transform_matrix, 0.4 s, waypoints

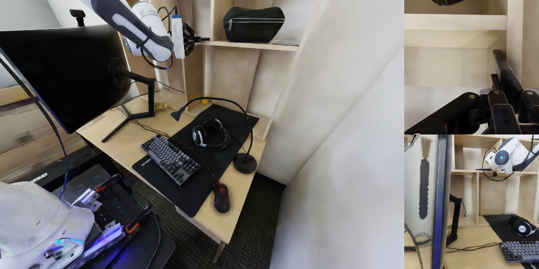R 818 82 494, 96 -28 0, -1 0 -100, 12. Camera 160 -417 554, 62 44 -65, 58 -81 0
matrix: -0.276 -0.005 0.961 0.818 -0.961 -0.005 -0.276 0.082 0.006 -1.000 -0.004 0.494; gripper: 0.012

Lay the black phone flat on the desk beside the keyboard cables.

matrix: -0.276 0.000 0.961 0.763 -0.961 0.000 -0.276 0.086 0.000 -1.000 0.000 0.515; gripper: 0.000
